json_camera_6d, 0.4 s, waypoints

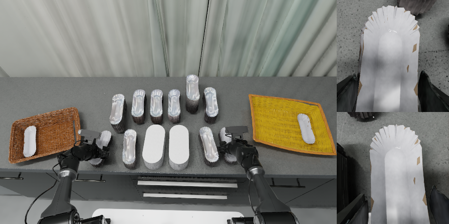R 277 148 1000, -1 -1 100, 100 -5 1, 63. L -310 165 1005, 15 -2 99, 98 17 -15, 63. Camera 986, -2 -56 -83
{"right": {"position": [0.277, 0.148, 1.000], "rotation": [-0.047, -0.999, -0.012, 0.999, -0.047, 0.008], "gripper": 0.063}, "left": {"position": [-0.310, 0.165, 1.005], "rotation": [0.162, -0.986, -0.043, 0.975, 0.166, -0.145], "gripper": 0.063}}

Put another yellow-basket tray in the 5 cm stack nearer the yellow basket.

{"right": {"position": [0.276, 0.147, 1.000], "rotation": [-0.051, -0.999, -0.013, 0.999, -0.051, 0.009], "gripper": 0.074}, "left": {"position": [-0.313, 0.162, 1.005], "rotation": [0.174, -0.984, -0.047, 0.975, 0.179, -0.129], "gripper": 0.074}}
